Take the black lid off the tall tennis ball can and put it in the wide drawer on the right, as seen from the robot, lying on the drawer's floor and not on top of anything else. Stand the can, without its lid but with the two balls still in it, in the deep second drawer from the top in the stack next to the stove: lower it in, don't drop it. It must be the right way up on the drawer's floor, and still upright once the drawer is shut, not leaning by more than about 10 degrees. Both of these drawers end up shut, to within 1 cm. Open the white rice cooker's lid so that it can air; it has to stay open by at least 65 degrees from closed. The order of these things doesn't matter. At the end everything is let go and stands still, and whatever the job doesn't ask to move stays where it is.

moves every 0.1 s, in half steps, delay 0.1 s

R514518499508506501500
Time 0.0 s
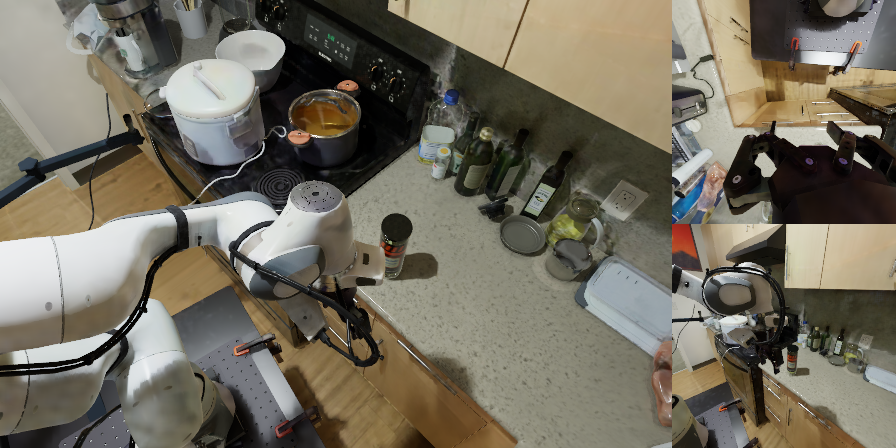C555 R501700328510599489441515579088e392602282

R528536497516512502500
R551568492531522505492
R569596489543530507492
R587620483551538509488
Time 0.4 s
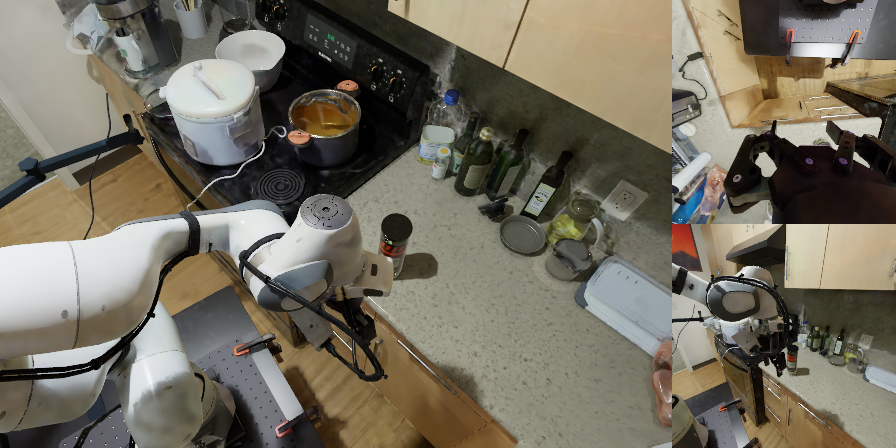C555 R506704329510600498446507584083e397600282

R598636477555542510494
R604642473557542510489
R606646475555542510494
R607644470553542510490
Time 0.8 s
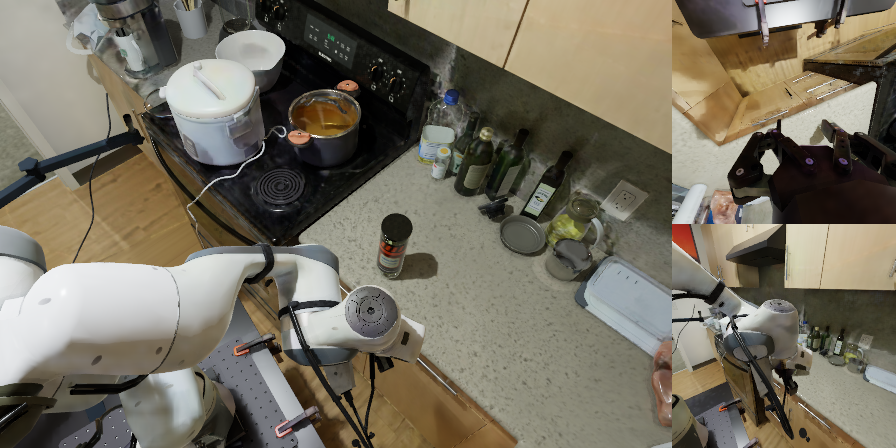C555 R518722327507596528465476590070e416596285

R605632469545540509495e720518655
R599606471534532502500e684528657
R607614466540534502495e701560682
R615626464549538503495e722598675
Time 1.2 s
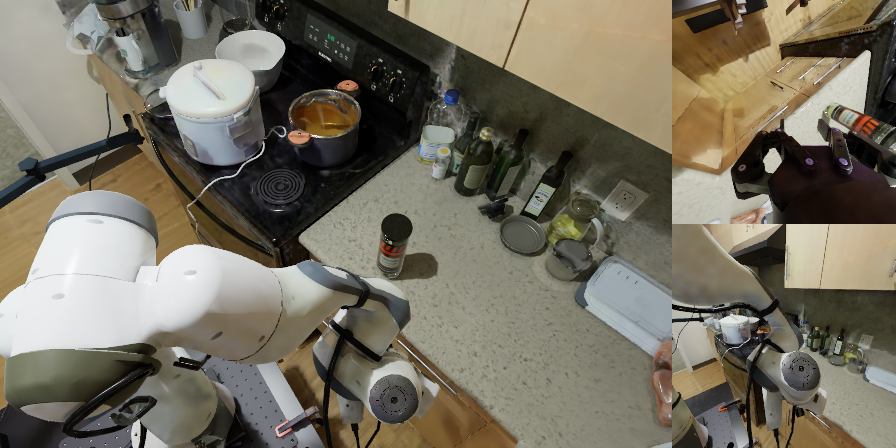C555 R527737324509586549485452586062e441597296

R620640453553540504491e739634645
R618656439553540504495
R606664438553538506491
R597664449555538508495
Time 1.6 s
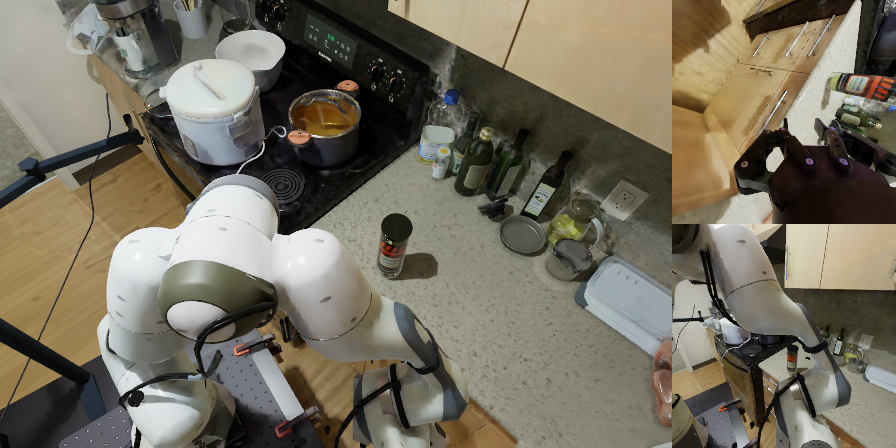C555 R541752320521569569504429570052e469610313

R584654477555538508494
R576644498555536508500
R561622522549530507500
R550602537543528505500
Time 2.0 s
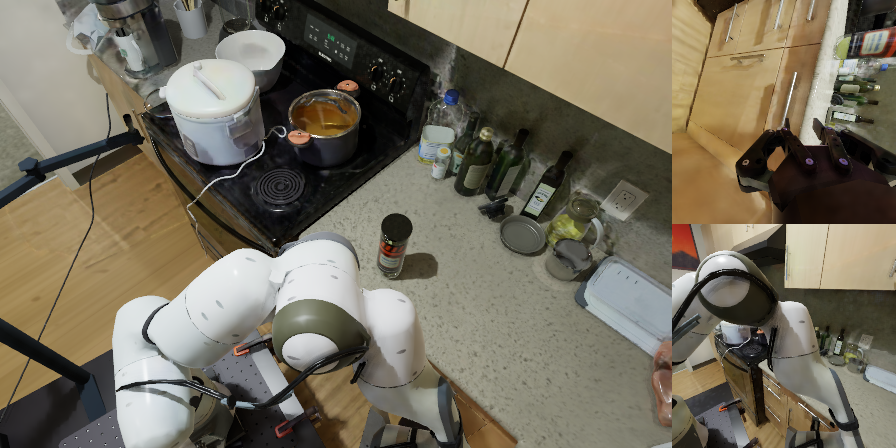C555 R552774315534550580519413546046e493635311

R540574536535522506500
R534552533529518505500e528572465
R526526517521512504500e515542470
R521508506512508503500
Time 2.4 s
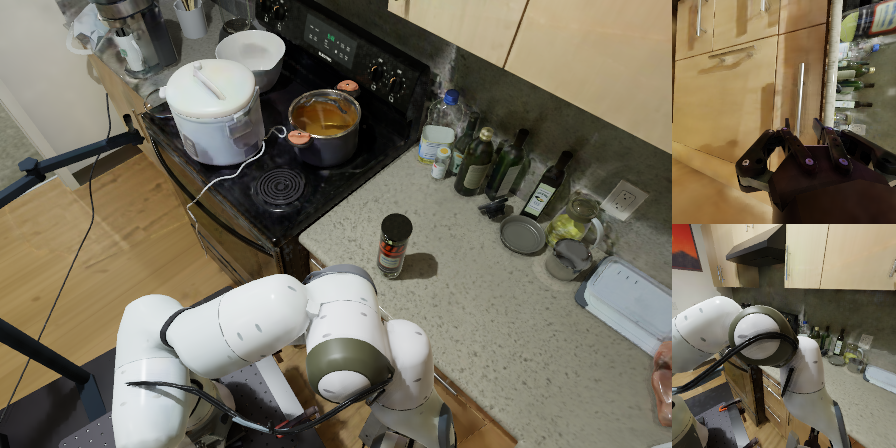C555 R556786321541538583524408530046e501650307

R516496496508506501500
R512492495506506501500
R508492497506506503500
R504494498506506503500
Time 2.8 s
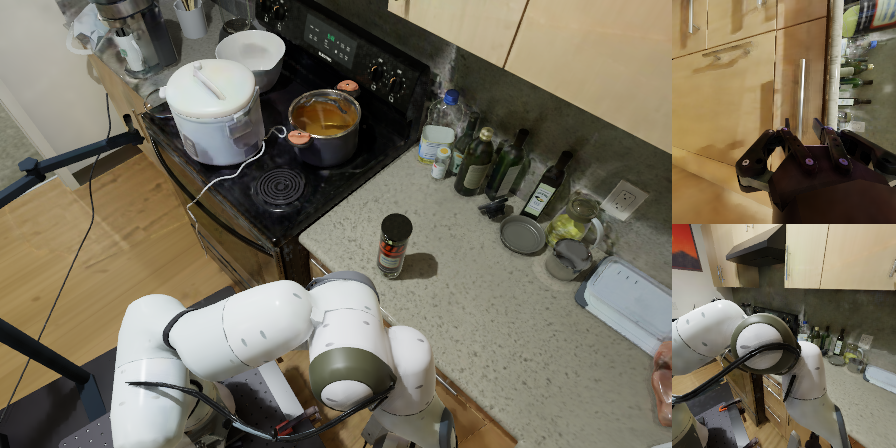C555 R558787321542536583525407527046e502653305

R504494498506506503500
R504494498506506501500
R504494498506504501500
R504494498506504501500
R502494498506504501500
R502496498506504501500
R502496498504504502500
R510506515504504502500
R520518534504504502500
R525526546504504504500
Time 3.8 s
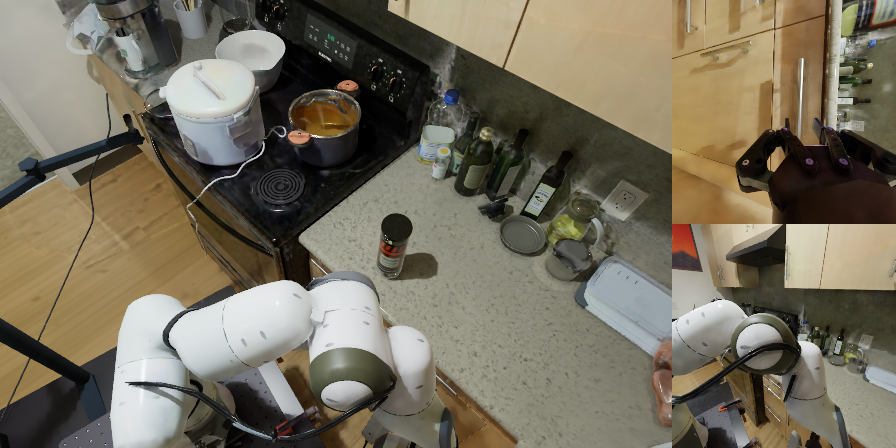C555 R559787322543535583525407526046e502653305

R527534547502504504500
R525534542
R522532536498504504500
R517520524499504506491
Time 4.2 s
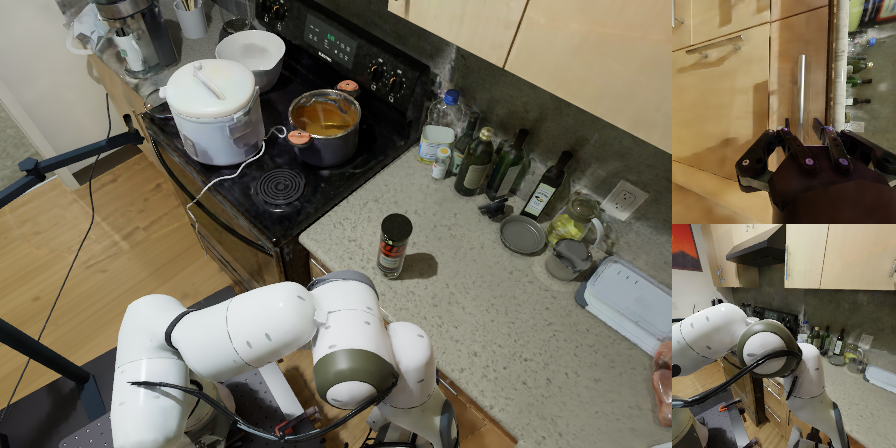C555 R562789329543533584524406524046e502656307

R512510515499504506491
R509502505499504506482
R506498501499504506489
R504500500499504506465
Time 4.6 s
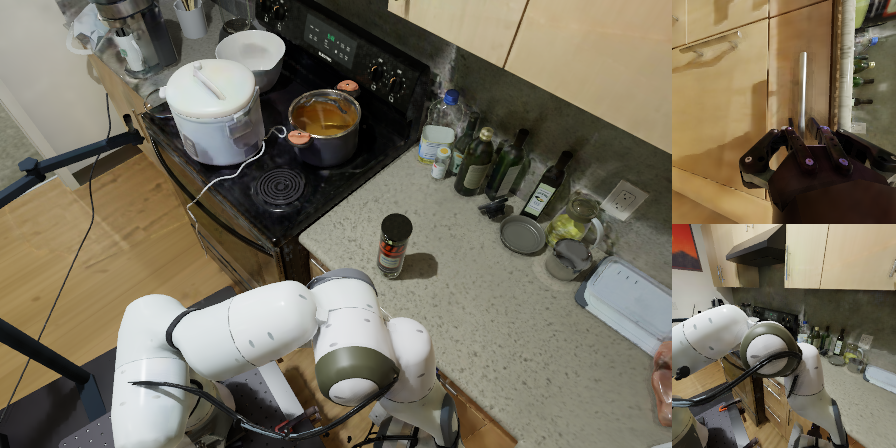C555 R564790332543532584524406524030e503657308

R504500500499504506474
R502500500498504504476
R502498500498504504486
R502498500498502504487
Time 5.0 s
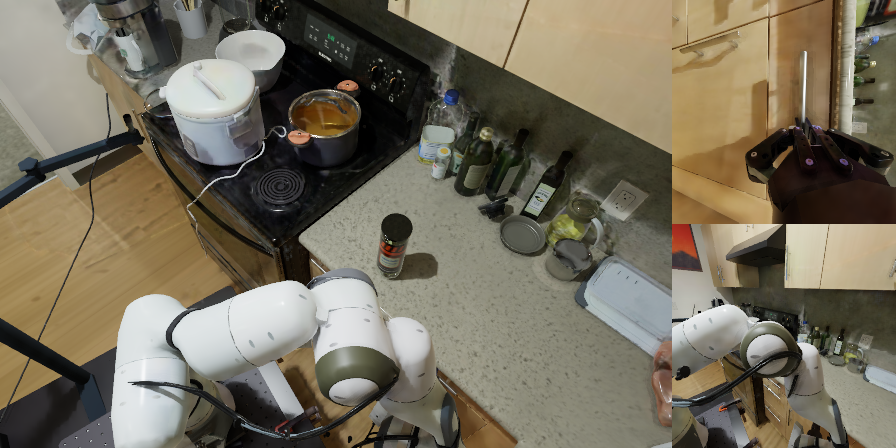C555 R564790332543533584524406524013e502657308

R502498500498502504487
R502498500498502504487
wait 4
R484498482493504511490
R466500463488504515490
R448500447482502522490
R432502431477502529490
R421502422468498540490
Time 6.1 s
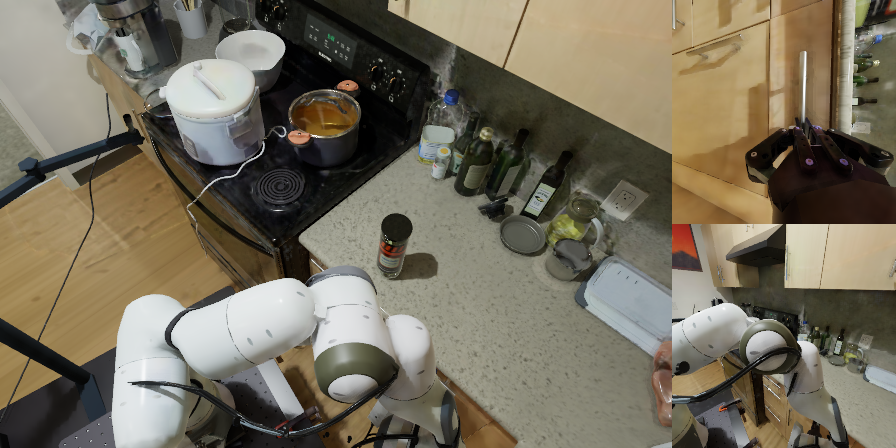C555 R562791330542536583527408527013e502655309

R417504418461498550490
R415504417454496557490e465418532
R414504415452496559490e464424536
R414506415454498555490
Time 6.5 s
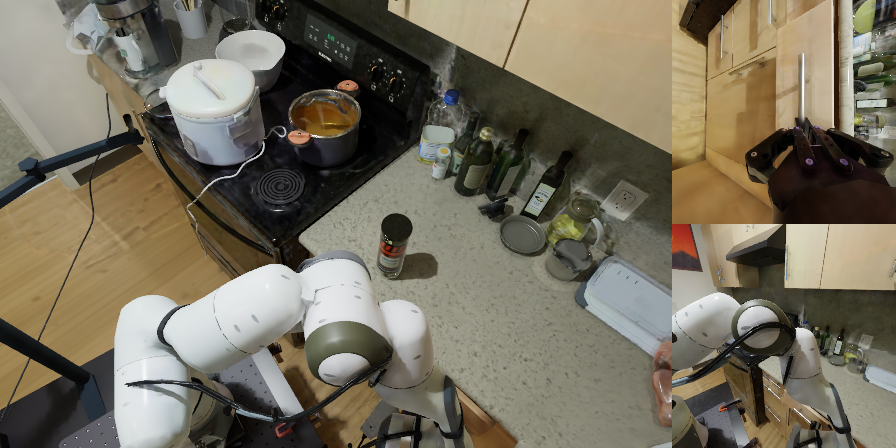C555 R554791322529556578544420541013e499647313

R412506413457498551490
R403506406466502536490
R394506397474502523490
R388506391481504514490
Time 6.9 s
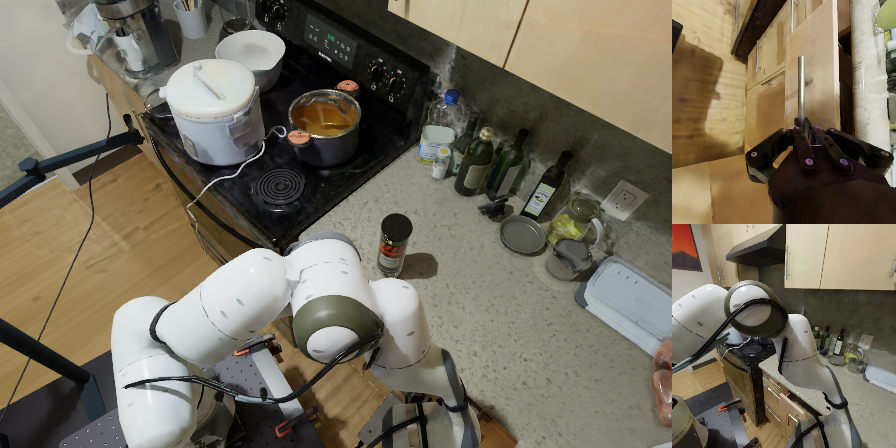C555 R545791314513572568557438554013e496641317

R381506386485504512490
R392506395487504509490
R406508410489502507490
R432508433490502505490e500486464
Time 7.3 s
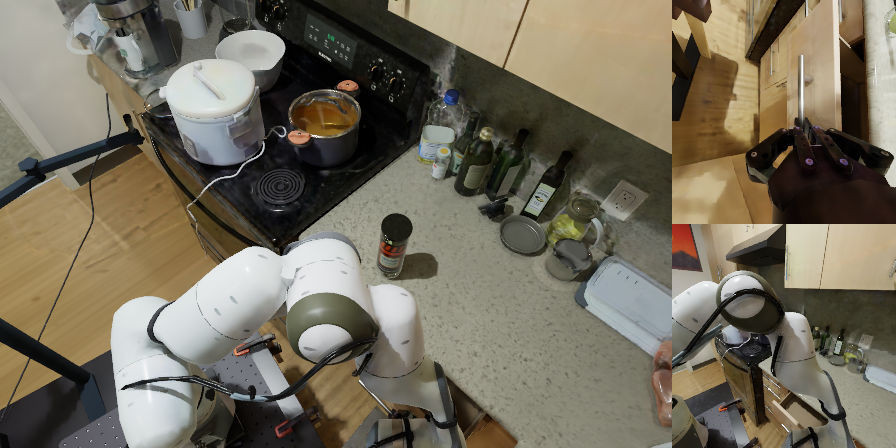C555 R533791303511576564561444556013e495638315

R455508455492500503490e499490472
R468508467494500503490
R477508476494500503490
R480508478494500503490
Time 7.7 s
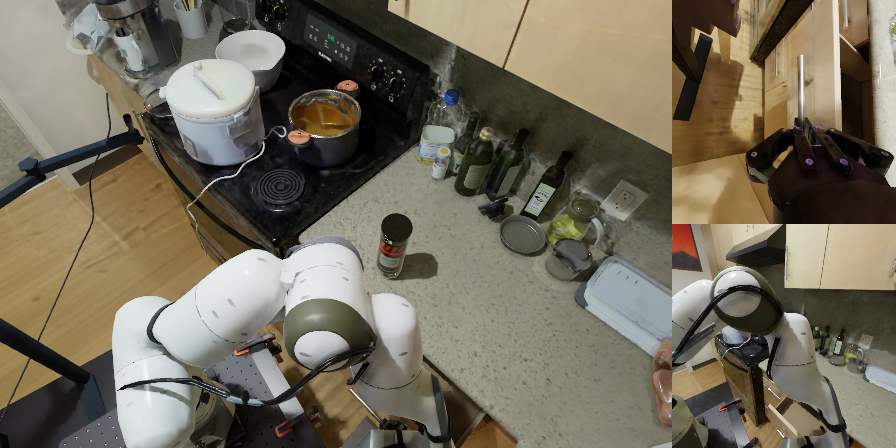C555 R528791299511577563561445556013e495637313

R480508478494500503490
R480508478494500503490
R480508478494500503490
R491504489496500500514
R500500500500500500511
R498480482500500500513
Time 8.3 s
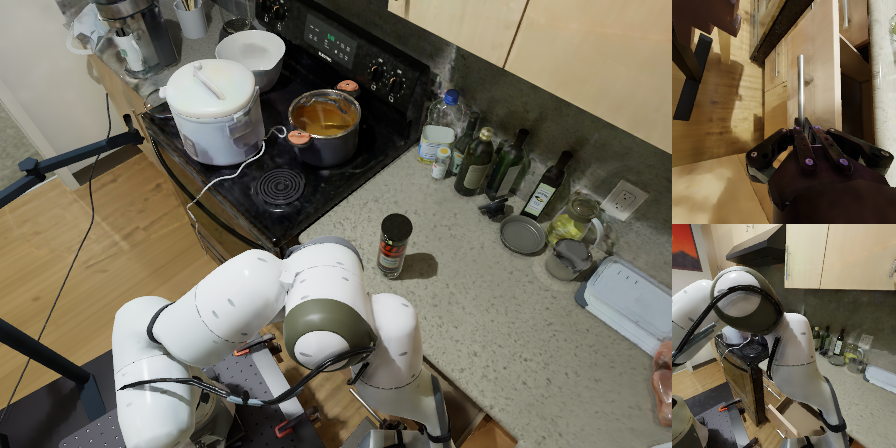C555 R528791299511577563561445556017e495637313

R494456466502500500506
R492410465498490496508
R493368473493484493507
R495332513489470489512
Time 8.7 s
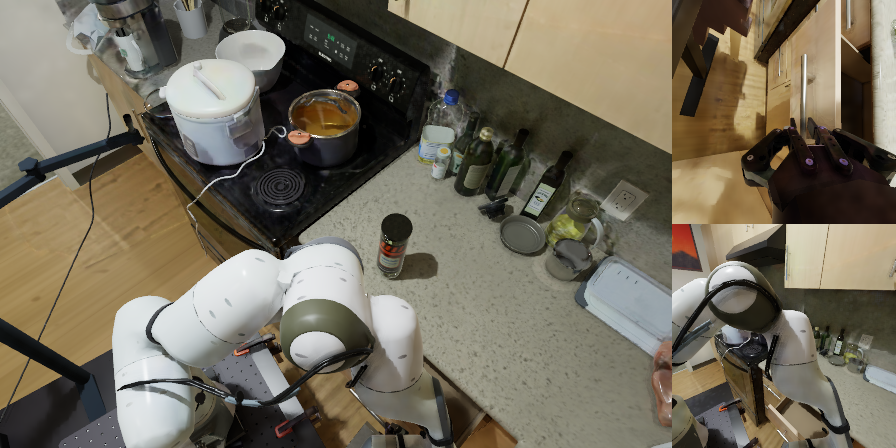C555 R528786293508579561558446561032e491632313

R496314553483462488508
R493310583478454486513
R488312598476452484508e298332469
R482314598478452484513e287350428
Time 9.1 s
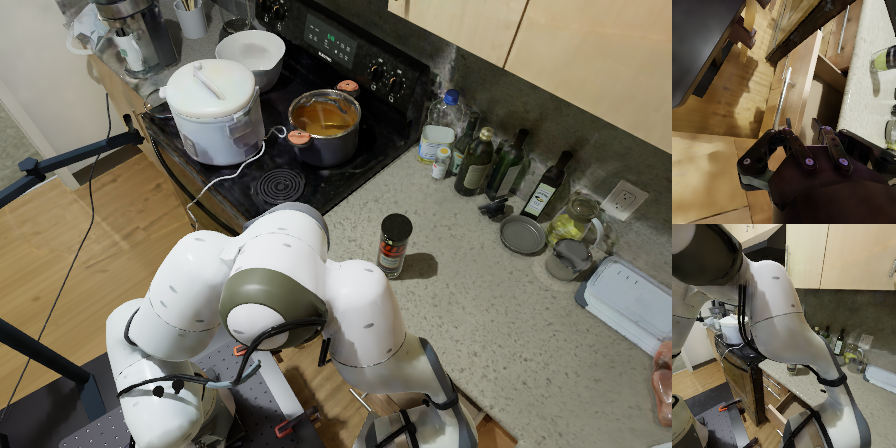C555 R531764297501584554541450576045e477616313

R480316591480452482508
R481314585482452480513
R483316584486452479508
R486322594486452479514
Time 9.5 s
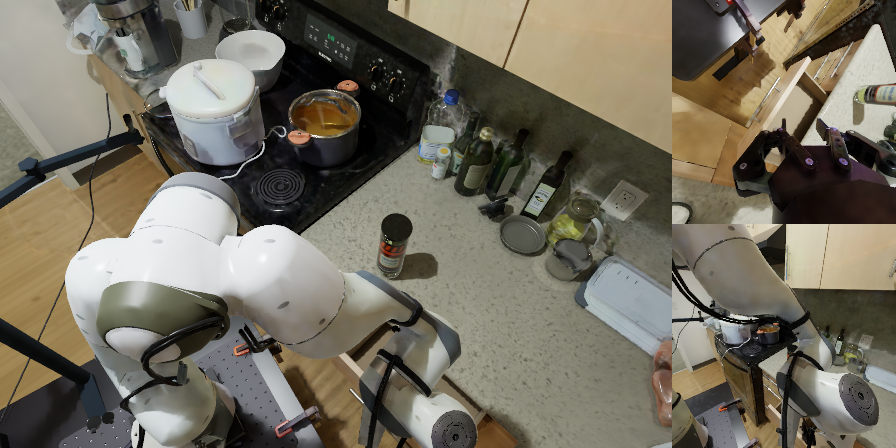C555 R532737310491592537511464592063e450599303

R489330600486450477508
R488350612482446480515
R487370622478444482508
R492398634478450486509
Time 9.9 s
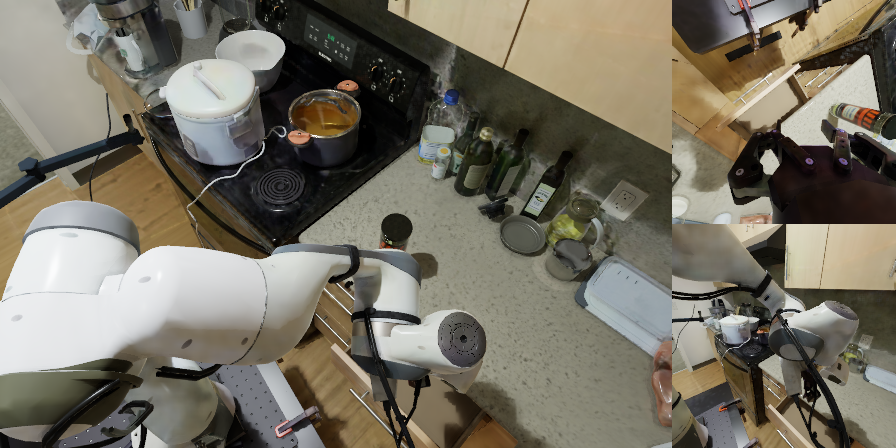C555 R532713326494596527481473594080e433595290

R499420643477456490500
R504454650477462492500
R509478654477466494500
R515502655477468496500
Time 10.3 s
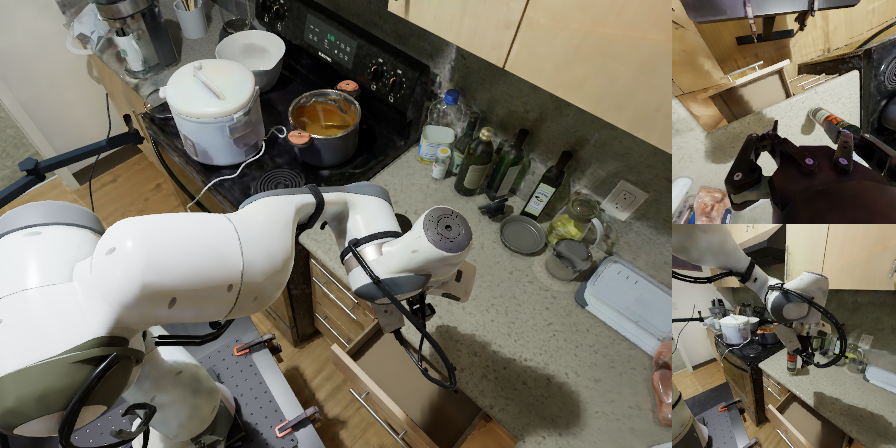C555 R532703348496598519461481590082e432595292

R519520655475470497500
R523528654475472497500
R525530654475474497500
R525528638477476496505
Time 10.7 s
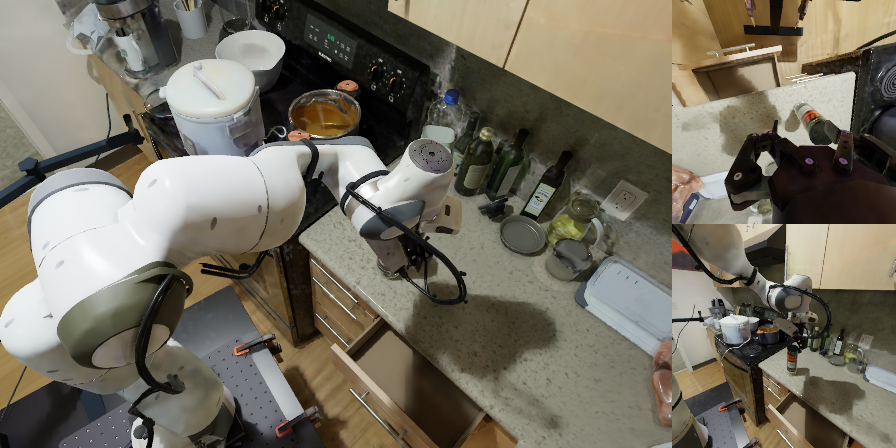C555 R533704376499600510445491583082e439596308

R523524620480480498505
R522518588484486500505
R519512562486490500500
R514508533490494501500
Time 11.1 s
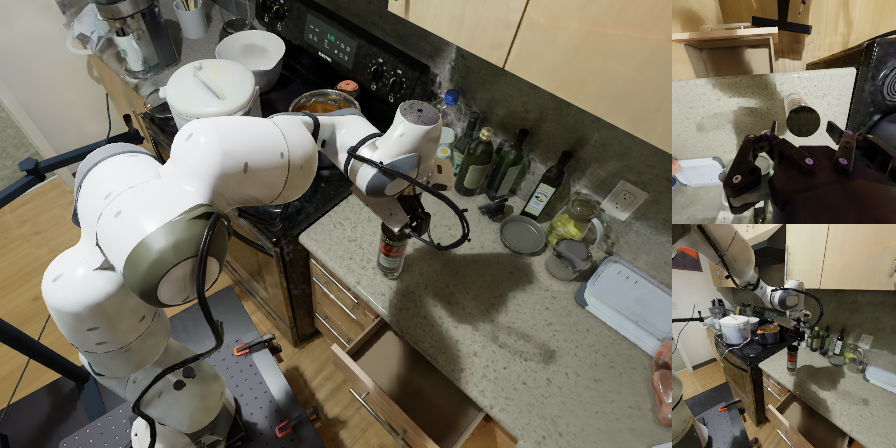C555 R535707392501600504437497578087e445599320

R507504511492498503500
R502502498492500503500
R497502494494500503500
R497502492494500503500
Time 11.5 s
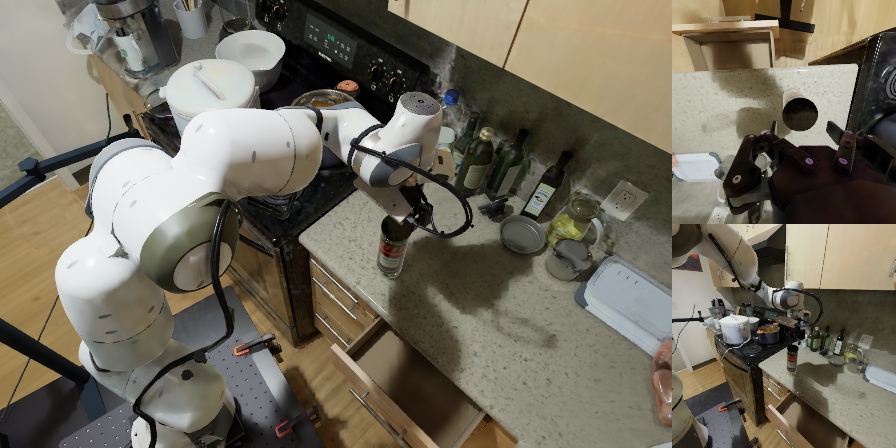C555 R537707395502600503436499577087e446601324

R495504490494500505500
R495504490494500505500
R495504490494500505500
R497504492494500503500
R497504492494500503500
R499502492
R499502494
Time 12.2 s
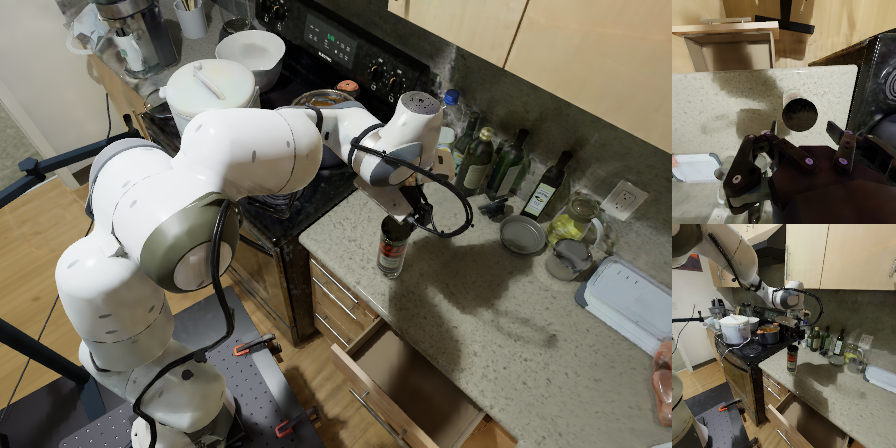C555 R537707395501600502436499577087e446601324

R499502494
R499504494
R499504492
R499504492
R499504492
R499504494
R499504494
R499502494
R499502494
R501500494
R501500494
R501500494
R501502494
R502518502
R503534512496498500500
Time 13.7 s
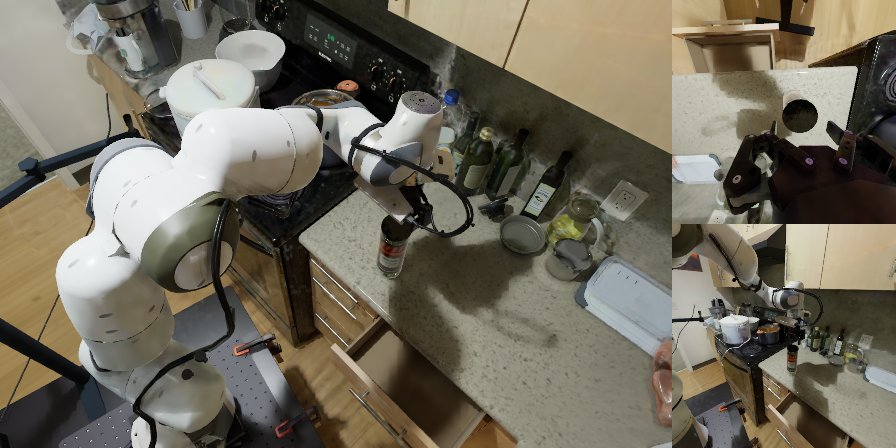C555 R537707395500600501436499577087e447601325

R503548512
R503558514
R505560513
R505562513
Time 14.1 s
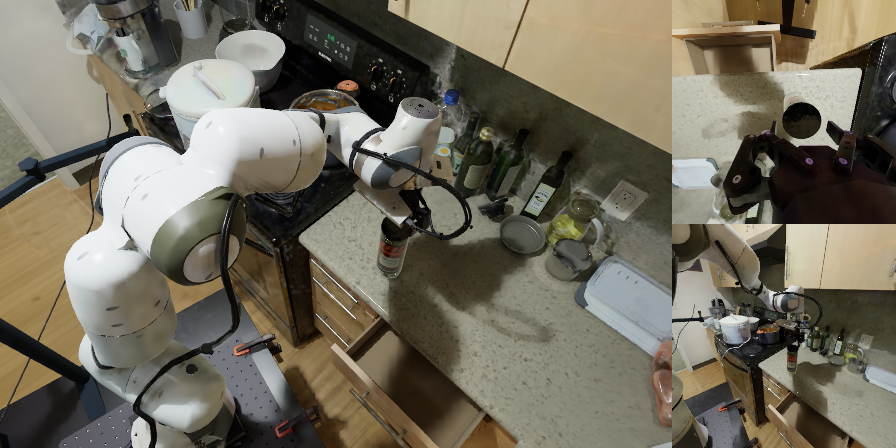C555 R537714395499600498435501576087e448603328

R503556512
R501554510506498499500
R499538508506498499500
R497524506506498499500
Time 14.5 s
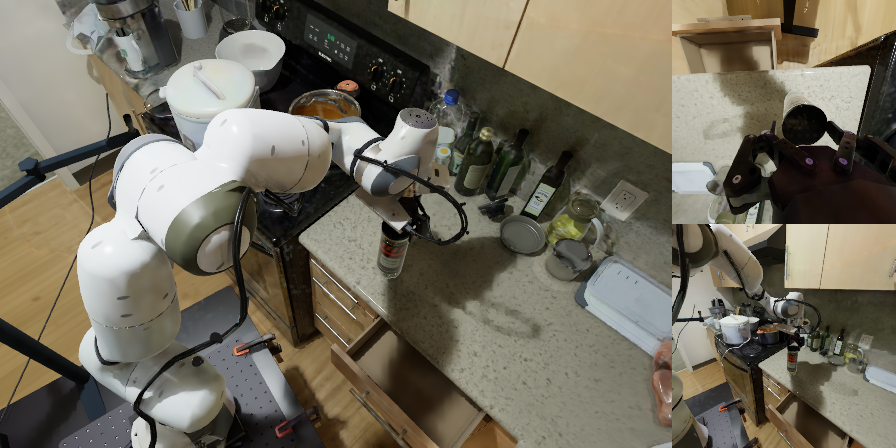C555 R537720396500600497436502577088e450605331

R496518502
R496518500
R496518500506498499460
R496518500506498499460
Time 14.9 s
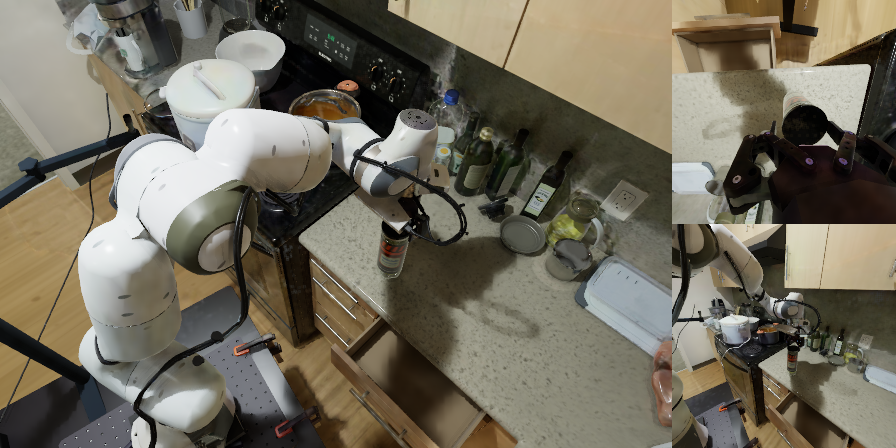C555 R537720396500600498436502577087e450605331

R496520500504498500460
R497526494502496500460
R497526494502496500460
R497526494502496500460
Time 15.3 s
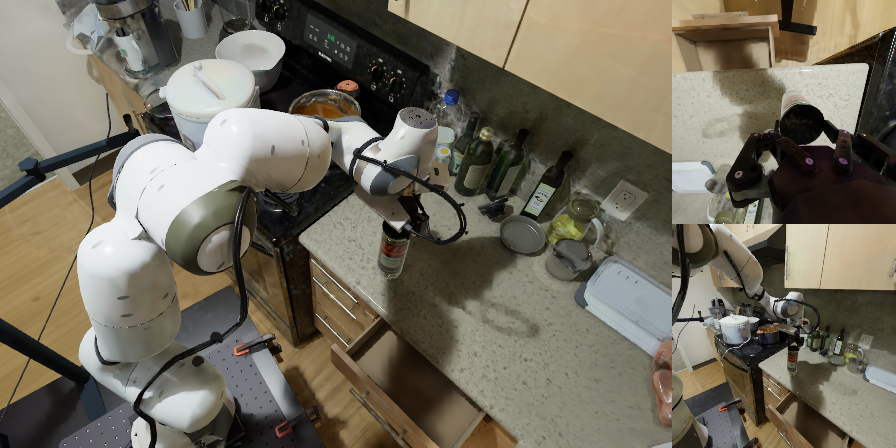C555 R537719397500600499436501577078e450605331

R497526494
R497526494
R497526494
R497526494
R497526494
R497526494
R497526494
R497526494
R497526494
R497526494
R497526494
R497526494
R498512496502496500514
R498498500502496500510
R498498500502496500510
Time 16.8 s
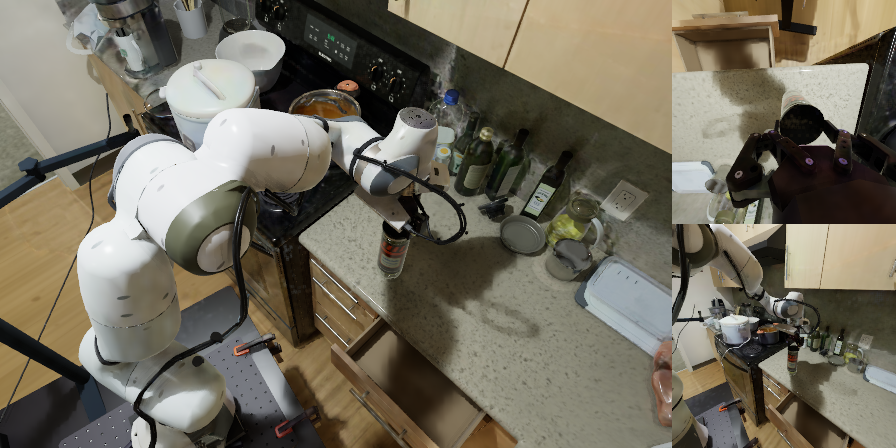C555 R537719397500600499436501577080e450605331

R498498500502496500505
hold
hold
hold
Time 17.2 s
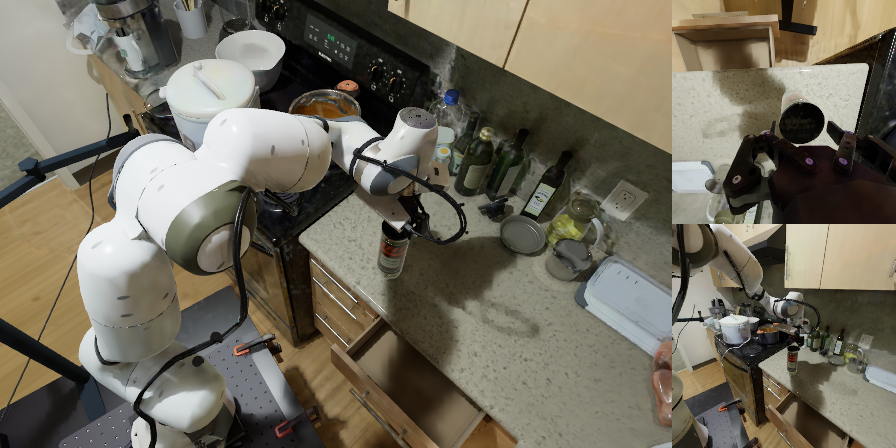C555 R537719397500600499435501576088e450605331

hold
hold
hold
R498506500
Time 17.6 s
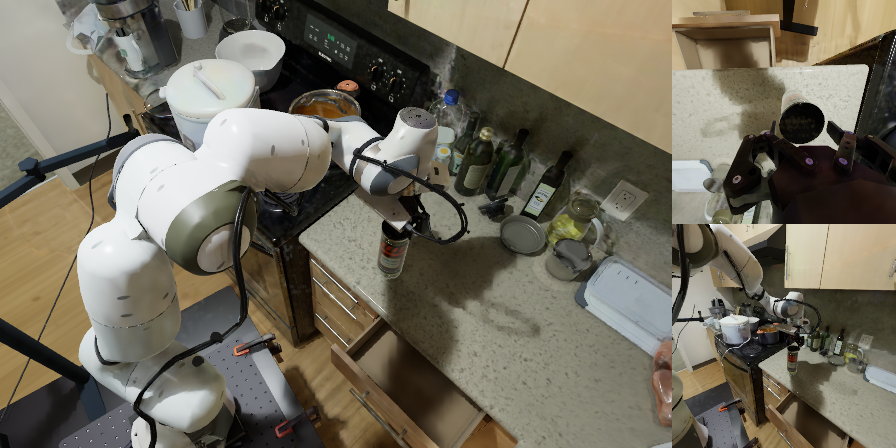C555 R537719397500600499434501575088e450605331

R498514500
R498520500
R496528500
R496524500
R498520502
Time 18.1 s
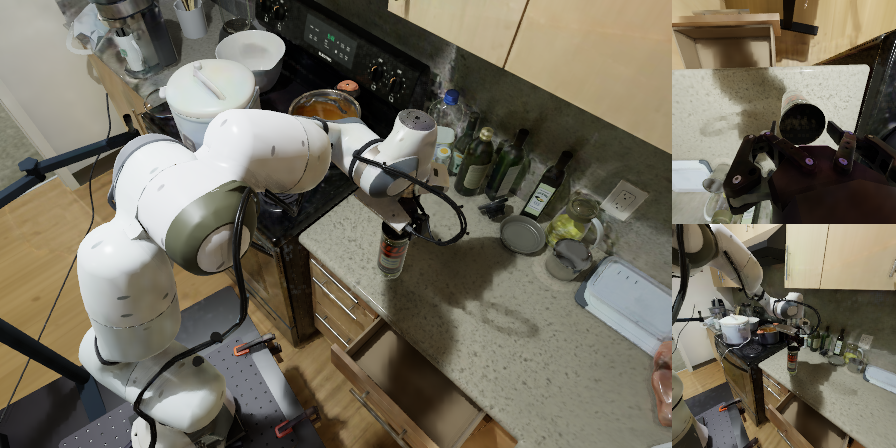C555 R537720397500600499434501575088e450605331

R500516502502502500460
R500514504502502500460
R500514504502502502460
R500514502500502502460
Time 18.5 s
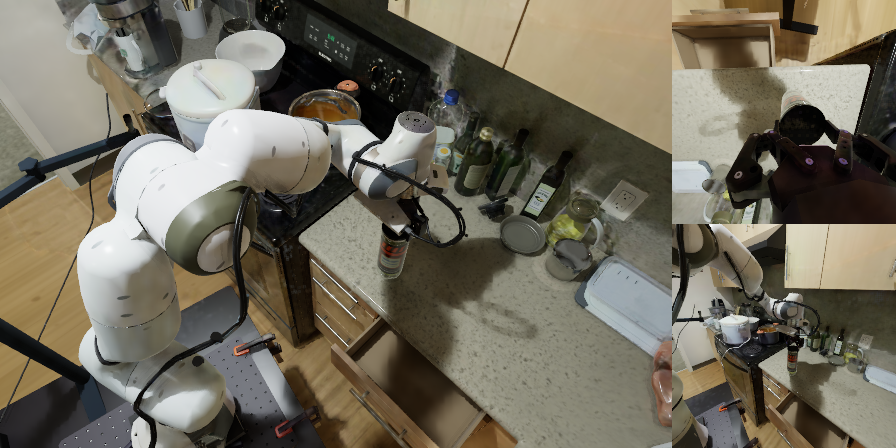C555 R537721397500600500434501575079e450605331

R500514502500502500460
R500514502500502500460
R500514502
R500514502
R500514502
R500514502
R500514502
R500514502
R500514500
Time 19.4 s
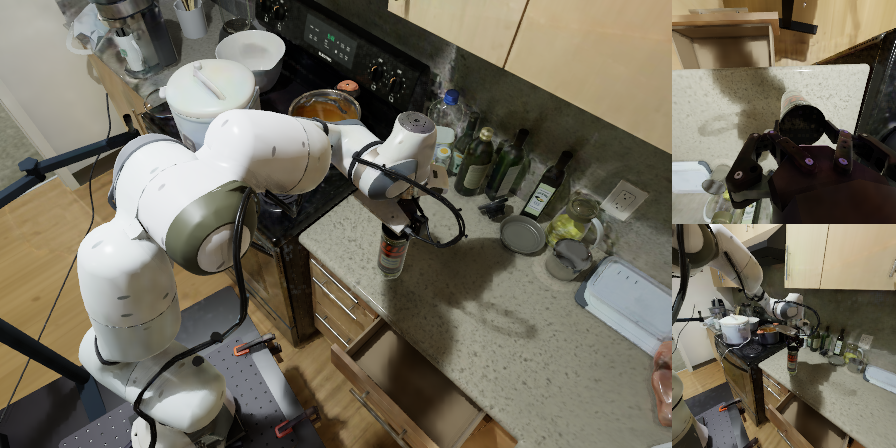C555 R537721397500600500435500576079e450605331

R500512500
R500512500
R500512500
R500512500
R500512500
R500500500
R500488500
R500476498
R500466498
R498466498
R498468498
R498470496
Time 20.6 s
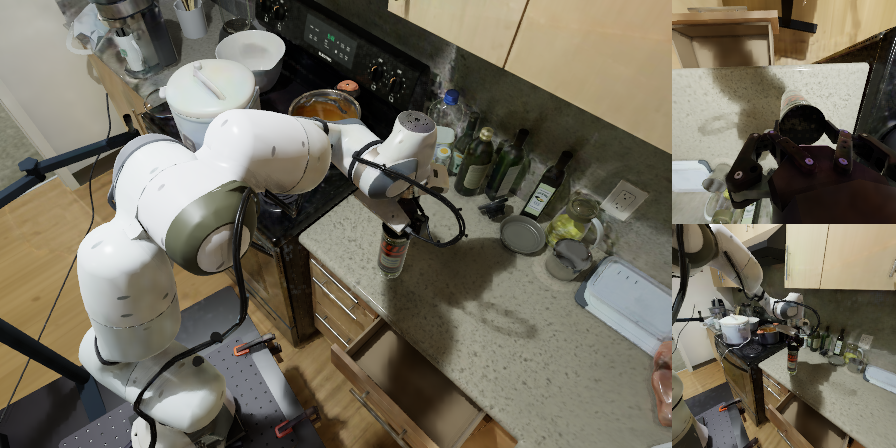C555 R537720398501600501435500576079e450605331

R496472496
R495474494
R495474494
R495474494
R495474494
R495474494
R495476494
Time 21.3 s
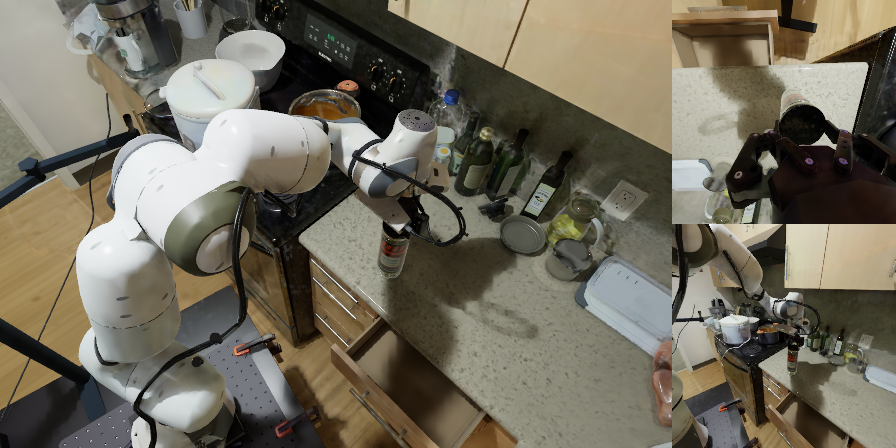C555 R537719398500600501435499576079e450604330

R497482494
R500492496
hold
R500504498
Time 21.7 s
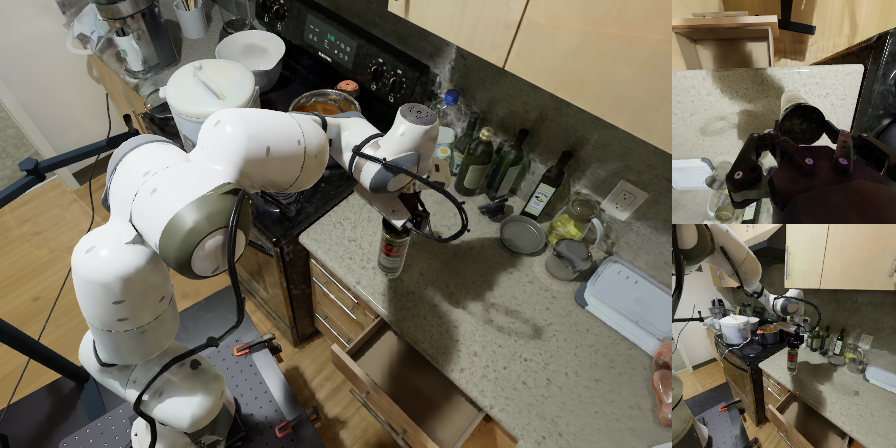C555 R537716397500600500435500576079e449604329

R502506500
R502506500
R502506500
R502506500
R502506500
R502506500
R502506500
R502506500
R502506500
R500506500
R500506500
hold
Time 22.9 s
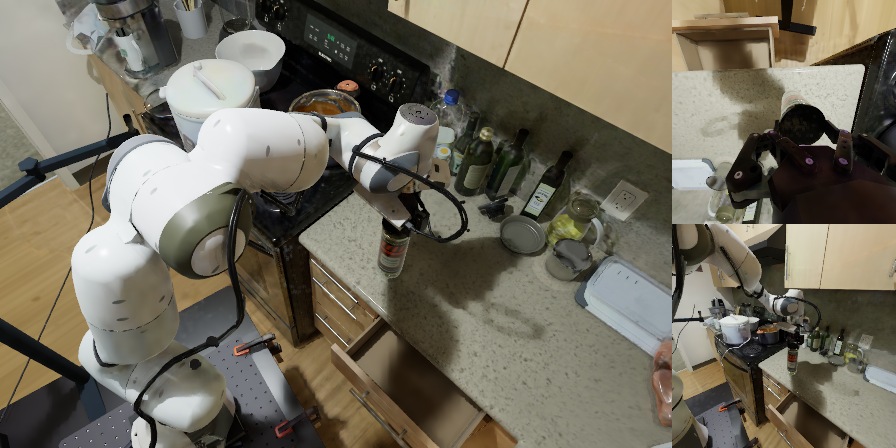C555 R537716397500600500435500576079e449604329

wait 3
R502476500
R502452498
R502450462502504504490
R498454426507508507490
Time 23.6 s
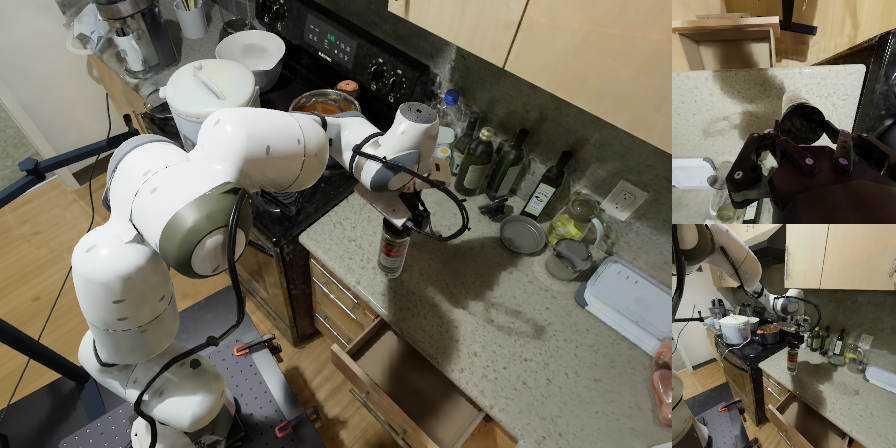C555 R538714396500600499435501576079e449603328

R495474378509514509490
R489492344513516513490
R483508327516516514490
R479516323520516516490
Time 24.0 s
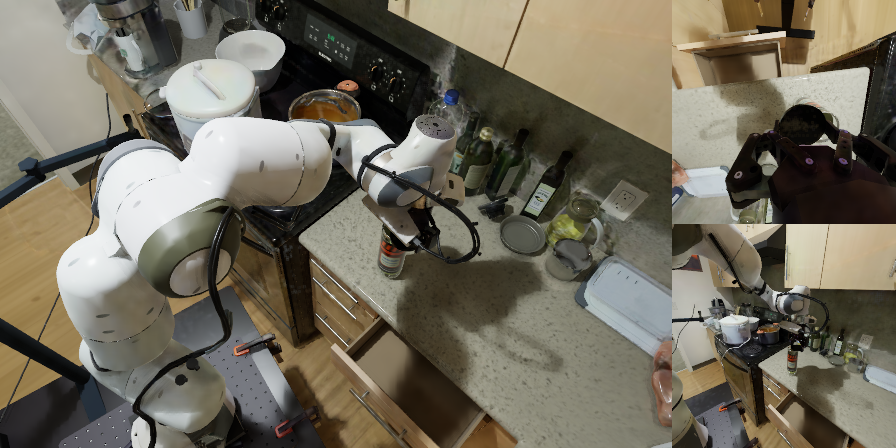C555 R540713380497600500442498582079e447600322

R478530335522516514490
R479544345524518514490
R483570365521512508490
R487592379518508502490
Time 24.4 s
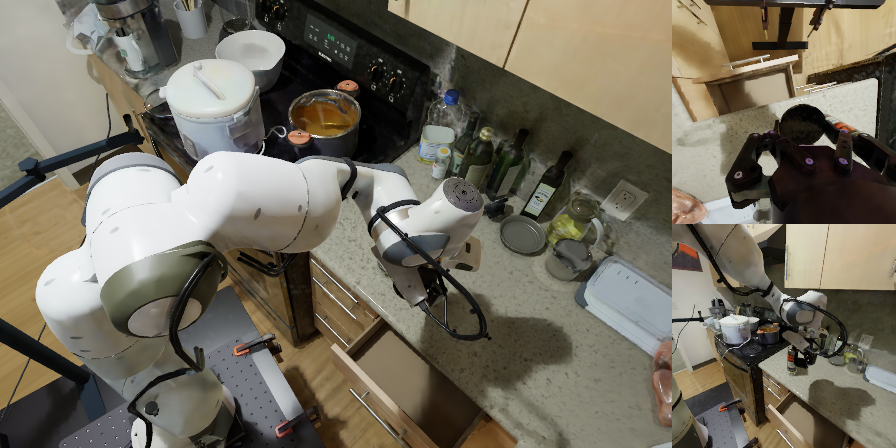C555 R539720350487599507453488588079e447598312

R492620404514502499490
R496642424510500497490
R504660439506498495490
R510672445
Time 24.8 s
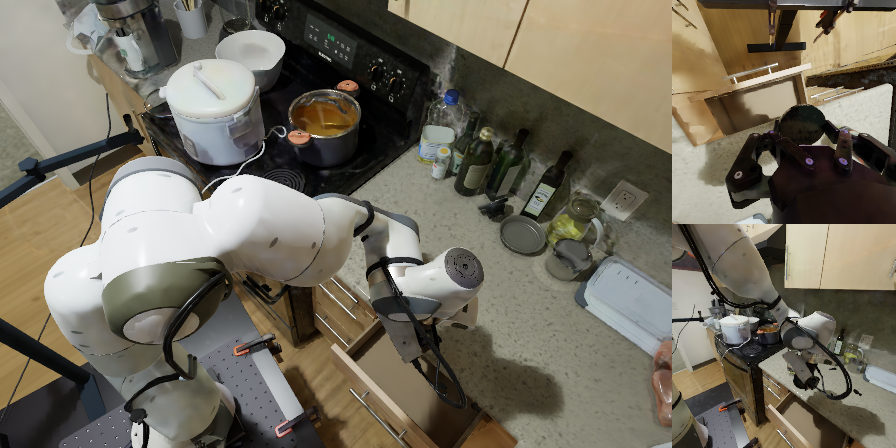C555 R536735337486598512456483588079e451600313

R515680456497496492490
R516684464495496490490e616586568
R518686478491496487490e617598562
R519686488490496485490
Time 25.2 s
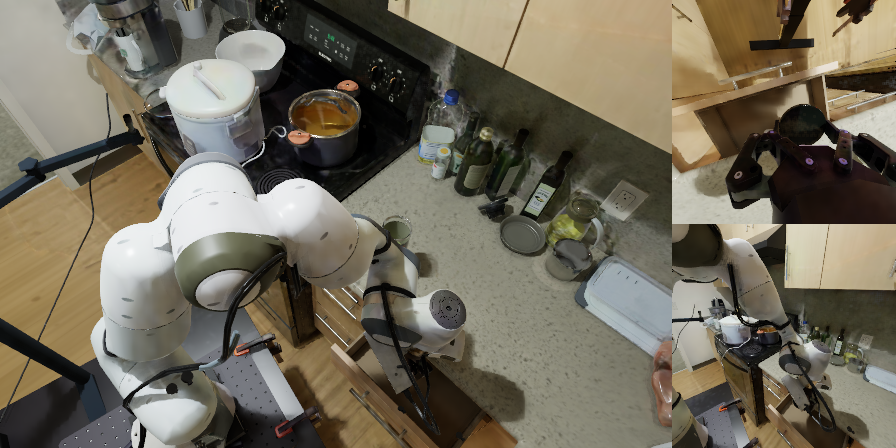C555 R535763330489599509455487588079e465611325

R522680496490498485490
R522676500490498485490
R522656500491498487490
R524638497493498487490
